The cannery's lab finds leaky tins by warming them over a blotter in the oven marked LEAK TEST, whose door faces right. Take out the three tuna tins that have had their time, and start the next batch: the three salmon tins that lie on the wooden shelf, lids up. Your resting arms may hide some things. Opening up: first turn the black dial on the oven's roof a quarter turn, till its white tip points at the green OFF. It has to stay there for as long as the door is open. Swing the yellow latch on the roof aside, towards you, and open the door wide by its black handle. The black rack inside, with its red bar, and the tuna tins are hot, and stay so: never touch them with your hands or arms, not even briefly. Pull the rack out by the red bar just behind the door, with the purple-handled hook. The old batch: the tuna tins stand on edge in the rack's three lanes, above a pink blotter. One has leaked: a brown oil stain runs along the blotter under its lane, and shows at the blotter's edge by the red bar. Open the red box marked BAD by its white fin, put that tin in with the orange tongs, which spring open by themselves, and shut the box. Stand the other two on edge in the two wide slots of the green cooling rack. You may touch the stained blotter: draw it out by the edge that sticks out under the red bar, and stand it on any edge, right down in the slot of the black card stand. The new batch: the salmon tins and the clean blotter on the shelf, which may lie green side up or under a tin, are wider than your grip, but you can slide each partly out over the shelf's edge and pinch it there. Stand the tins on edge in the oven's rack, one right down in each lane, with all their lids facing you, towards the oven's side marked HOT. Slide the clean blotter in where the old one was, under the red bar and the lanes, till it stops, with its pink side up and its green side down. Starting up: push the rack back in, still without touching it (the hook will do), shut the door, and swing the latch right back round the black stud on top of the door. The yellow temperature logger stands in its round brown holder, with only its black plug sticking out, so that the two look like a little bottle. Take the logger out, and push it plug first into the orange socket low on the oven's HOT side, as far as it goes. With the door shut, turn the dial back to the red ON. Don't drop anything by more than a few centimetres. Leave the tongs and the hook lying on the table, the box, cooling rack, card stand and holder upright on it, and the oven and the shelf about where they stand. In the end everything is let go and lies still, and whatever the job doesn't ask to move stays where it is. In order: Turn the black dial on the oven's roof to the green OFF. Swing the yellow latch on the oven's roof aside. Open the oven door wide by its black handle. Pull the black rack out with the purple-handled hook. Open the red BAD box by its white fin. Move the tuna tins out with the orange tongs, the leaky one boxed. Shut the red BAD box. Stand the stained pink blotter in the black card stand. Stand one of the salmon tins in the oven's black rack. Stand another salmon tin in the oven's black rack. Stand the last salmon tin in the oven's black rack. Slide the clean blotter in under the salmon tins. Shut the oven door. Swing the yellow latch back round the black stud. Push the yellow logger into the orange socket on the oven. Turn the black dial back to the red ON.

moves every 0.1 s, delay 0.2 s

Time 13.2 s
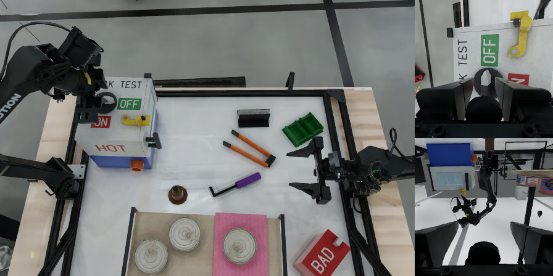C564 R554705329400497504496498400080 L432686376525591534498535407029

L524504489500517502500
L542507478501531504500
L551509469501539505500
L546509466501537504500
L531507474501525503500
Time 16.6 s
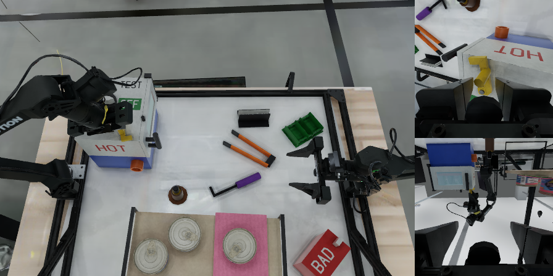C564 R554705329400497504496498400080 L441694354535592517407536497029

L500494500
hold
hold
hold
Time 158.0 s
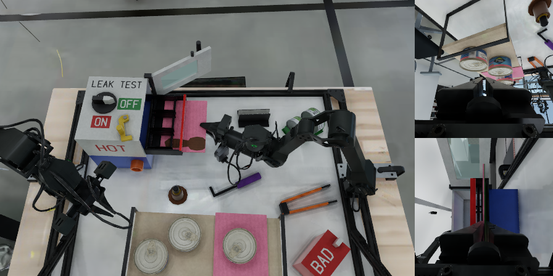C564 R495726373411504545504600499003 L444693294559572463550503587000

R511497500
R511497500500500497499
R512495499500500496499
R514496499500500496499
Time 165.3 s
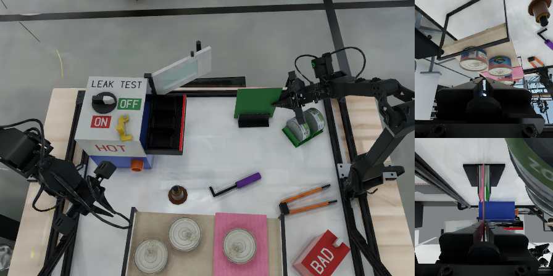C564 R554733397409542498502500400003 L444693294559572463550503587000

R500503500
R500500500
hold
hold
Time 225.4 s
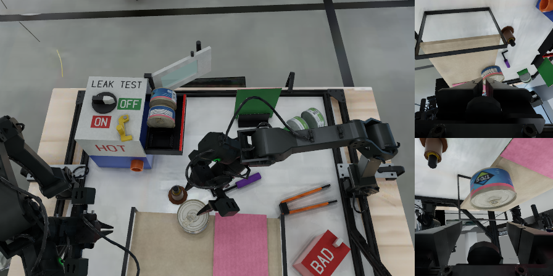C564 R488701305434562458540482410068 L444693285556581515503480598000

R489509504477511499500
R491508504476510499500
R494507505475508498500
R497508505475507498500
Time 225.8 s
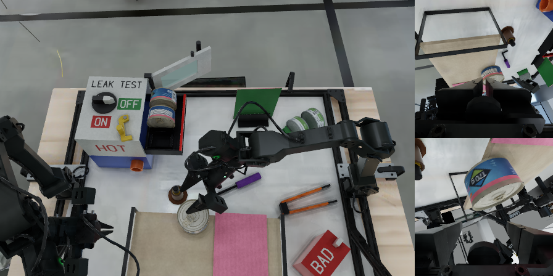C564 R483705307427548452526454415068 L444693285556581515503480598000

R500507506475506498500
R502506506475506497500
R505505505475504496500
R509506505476503496500
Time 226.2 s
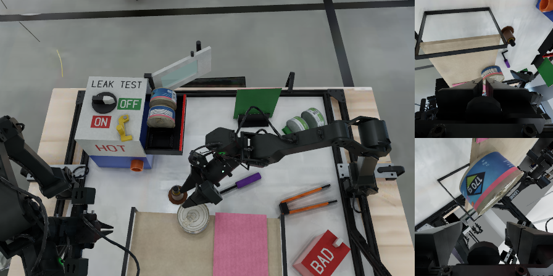C564 R483707309423532446516426434068 L444693285556581515503480598000

R511505505477501496500
R513504504479500496500
R515504503480499496500
R516503503481499496500
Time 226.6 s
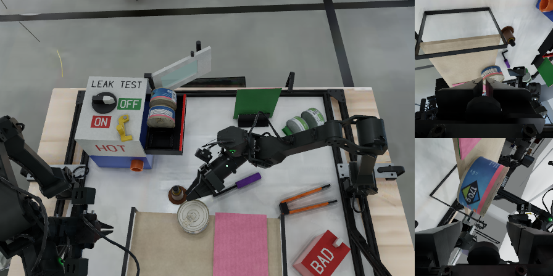C564 R487709311422518440509408461068 L444693285556581515503480598000

R516503503483499496500
R516502503485498496500
R516502502487498496500
R515502501489498496500
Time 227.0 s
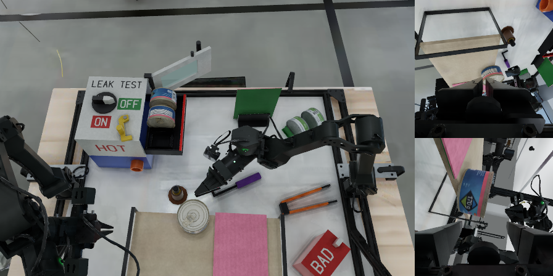C564 R493710312423507437504401484068 L444693285556581515503480598000

R512502501491498497500
R510501501493498498500
R508500500494498499500
R505501500497499499500
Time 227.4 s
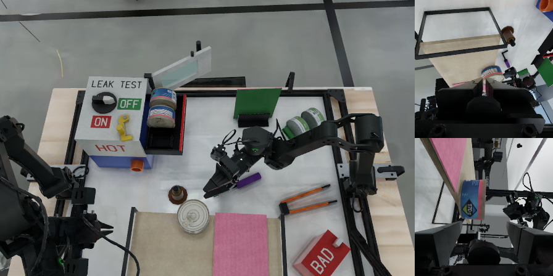C564 R498711313425501434500400497068 L444693285556581515503480598000

hold
hold
hold
hold
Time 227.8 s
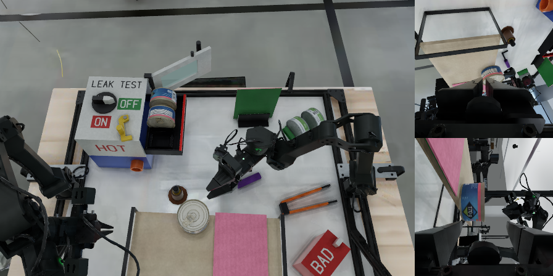C564 R499711313425500434499400500068 L444693285556581515503480598000

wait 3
R496504497
R493508495
R492509494
R493507495
R493505495
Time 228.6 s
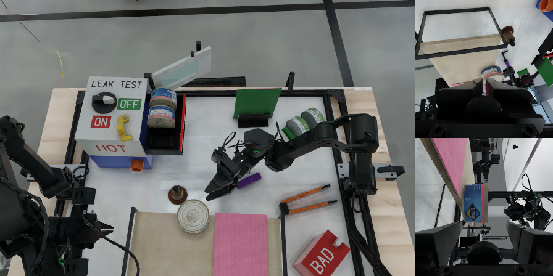C564 R498713311426501433499400500068 L444693285556581515503480598000

R493503495
R493502495
R493502496
R494502496
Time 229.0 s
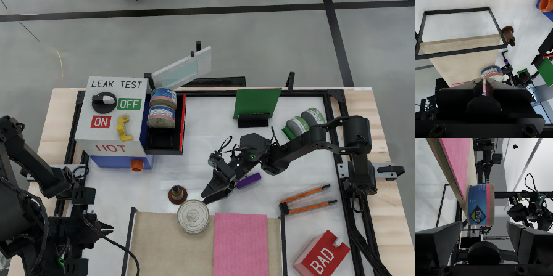C564 R495715309426501433499400500068 L444693285556581515503480598000

R495503496
R496501497
R496501497
R496500497
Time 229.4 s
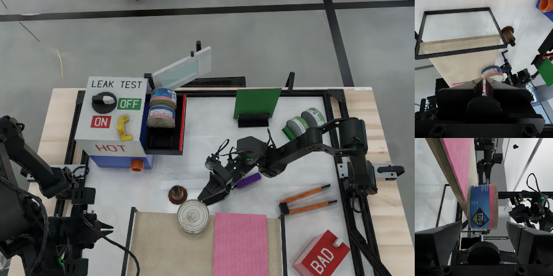C564 R493716307426501433499400500068 L444693285556581515503480598000

R496500497
R496499497
R496500497
R496500497
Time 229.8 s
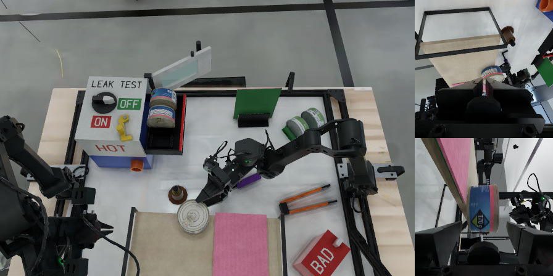C564 R492716306426501433499400500068 L444693285556581515503480598000

R496500497
R495499497
R496499496
R496500497
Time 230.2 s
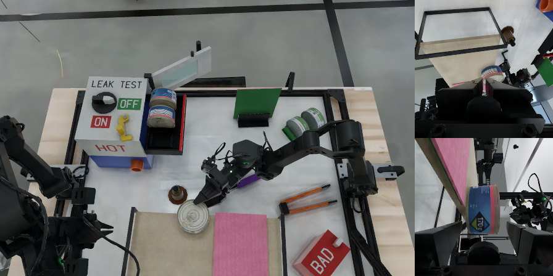C564 R490716305426501433499400500068 L444693285556581515503480598000

R497500498
R498500499499500500460
R499500501499500500460
R500500500500500500460
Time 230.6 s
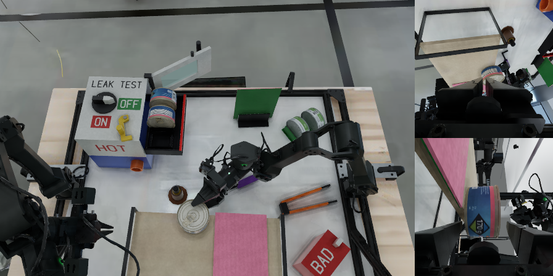C564 R489716304426501433499400500055 L444693285556581515503480598000

R500499500500500500460
R500499500500501500460
R500500501500501500460
R500500500
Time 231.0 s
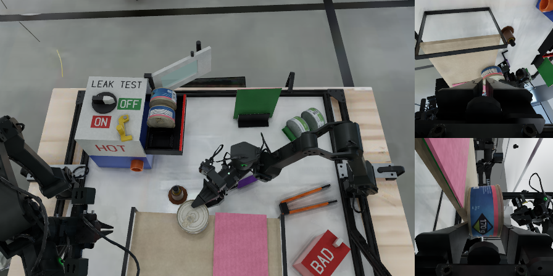C564 R489716304425501433499400500042 L444693285556581515503480598000

hold
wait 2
R497481506503501501490
R495462512505502502490
R491459523511505504490
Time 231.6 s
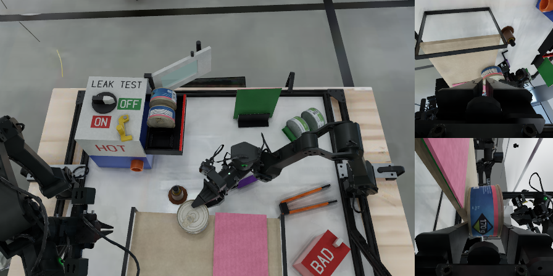C564 R489715304425502434498400500042 L444693285556581515503480598000

R488467531515507505490
R486473536516508505490
R485473536516508505490
R485472535516507506490
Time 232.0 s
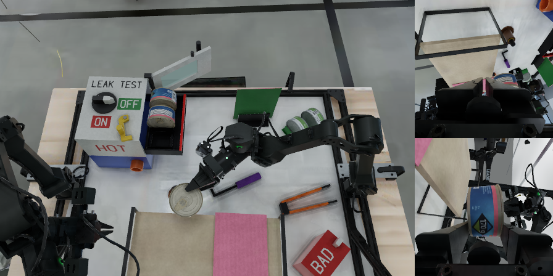C564 R484701316420509441503402482042 L444693285556581515503480598000

R486472535517507505490
R486473535517508505490
R485473535516508505490
R491482521510505504490
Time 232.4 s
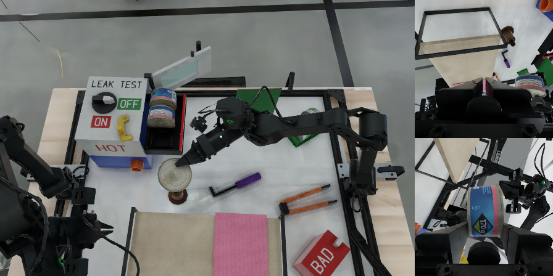C564 R478691330414516452506409459042 L444693285556581515503480598000

R497493506503501501490
hold
hold
R500498500
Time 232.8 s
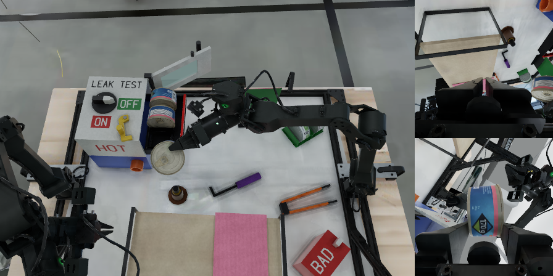C564 R476687336412518457506413451042 L444693285556581515503480598000

R500498500
R500498500
hold
hold
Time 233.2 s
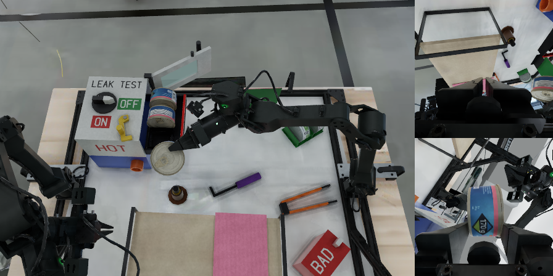C564 R476687336411517457507413451042 L444693285556581515503480598000

R499500501502501501490
R497502504505502501490
R494504508509503501490
R491506513514504501490
R488509514518505500490
R488511518521506500490
R488512520524506499490
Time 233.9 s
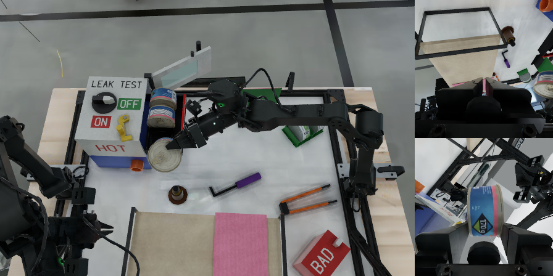C564 R473689340409523465505423436042 L444693285556581515503480598000

R489514521526505498490
R490514522527504497490
R492514521527503496490
R494514520526502495490
